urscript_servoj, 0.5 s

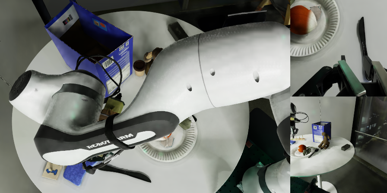R joints 20 24 22 -98 -5 93 14, 403 341 110, -38 -25 -89, -50 86 -3, 37. Camera 213 383 798, 34 -29 -89, -64 -77 1
servoj([0.3470, 0.4172, 0.3872, -1.7071, -0.0909, 1.6317, 0.2435])
rq_move(147)

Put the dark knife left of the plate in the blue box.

servoj([0.4800, 0.7408, 0.3923, -1.2893, -0.1570, 1.4337, 0.2346])
rq_move(154)
